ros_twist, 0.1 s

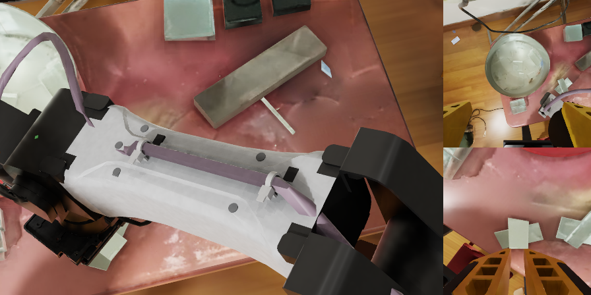R 192 132 59, 7 10 -99, 81 -59 -1, 12. L 274 271 308, 47 0 -88, 0 -100 0, 94. Camera 0 0 701, 40 -1 -91, 0 -100 1

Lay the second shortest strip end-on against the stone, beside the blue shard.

right_twist: {linear: {x: -0.004, y: 0.002, z: -0.001}, angular: {x: 0.00, y: 0.00, z: 0.00}}
right_gripper: {position: 0.011}
left_twist: {linear: {x: 0.000, y: 0.000, z: 0.000}, angular: {x: 0.00, y: 0.00, z: 0.00}}
left_gripper: {position: 0.094}
